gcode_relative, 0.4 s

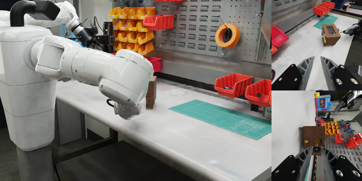R 417 -103 113, 73 67 -14, 11 9 99, 23. L 488 237 222, 34 -58 -74, -86 -51 0, 18. Camera -434 -978 471, 67 69 -28, 72 -70 0

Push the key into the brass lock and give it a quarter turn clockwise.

T1 G91 G1 X12.6 Y11.8 Z-2.6 A0.0 B0.0 C0.0 S0.0
T2 G91 G1 X0.0 Y0.0 Z0.0 A0.0 B0.0 C0.0 S18.1
